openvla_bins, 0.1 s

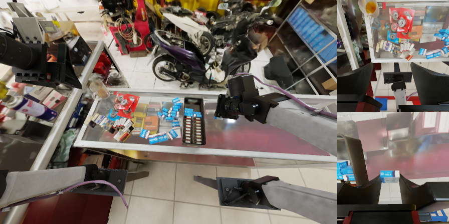R 255 10 536, 6 -4 100, 99 15 -5, 39. L -328 -90 342, 7 1 100, 100 5 -7, 87. Camera 550, -2 -48 -88

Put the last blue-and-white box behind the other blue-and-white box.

129 122 130 150 128 122 72 128 128 128 128 128 128 255
